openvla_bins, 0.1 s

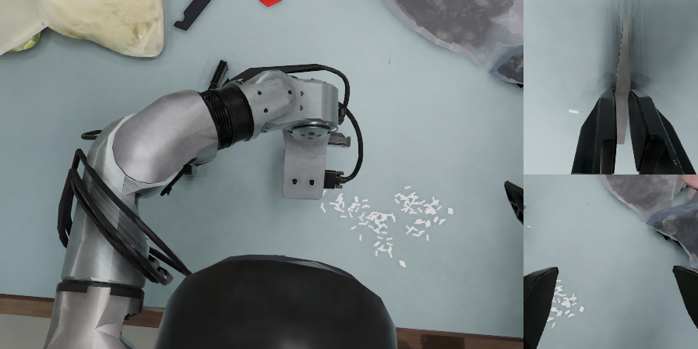R 305 3 529, -25 -64 73, 95 -30 6, 82. L 54 -51 696, 0 11 99, -100 -6 1, 9. Camera 687, 0 -18 -98

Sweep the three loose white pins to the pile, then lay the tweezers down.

128 128 128 128 128 128 255 129 128 128 128 131 141 28
